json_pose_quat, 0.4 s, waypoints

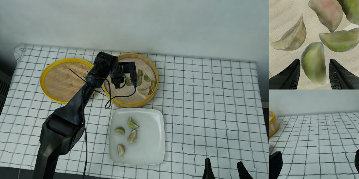R 180 -289 155, 96 1 -26, 0 -100 -6, 99. L 526 107 47, 26 -8 -96, -95 -18 -24, 37. Camera 169 0 773, 38 4 -93, 9 -100 -1
{"right": {"position": [0.180, -0.289, 0.155], "rotation": [0.021, -0.795, 0.018, -0.606], "gripper": 0.099}, "left": {"position": [0.526, 0.107, 0.047], "rotation": [0.053, -0.759, 0.637, -0.127], "gripper": 0.037}}

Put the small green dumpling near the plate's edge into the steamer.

{"left": {"position": [0.523, 0.108, 0.072], "rotation": [0.053, -0.756, 0.637, -0.139], "gripper": 0.036}}
